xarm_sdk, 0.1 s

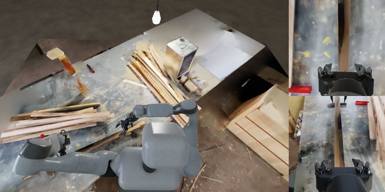R 289 246 109, -29 60 -75, 89 45 2, 75. L 108 622 106, -6 16 -99, -90 -44 -1, 76. Camera -86 39 1273, 53 -1 -85, 1 -100 2
right.set_servo_cartesian([289.5, 246.0, 108.6, 178.8, -41.5, 117.3])
right.set_gripper_position(717)
left.set_servo_cartesian([107.8, 621.6, 106.3, -179.3, 9.8, -64.0])
left.set_gripper_position(718)

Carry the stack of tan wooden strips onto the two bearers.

right.set_servo_cartesian([287.1, 241.4, 102.8, 179.6, -40.9, 116.8])
right.set_gripper_position(719)
left.set_servo_cartesian([101.7, 618.2, 103.3, -180.3, 9.7, -63.9])
left.set_gripper_position(720)
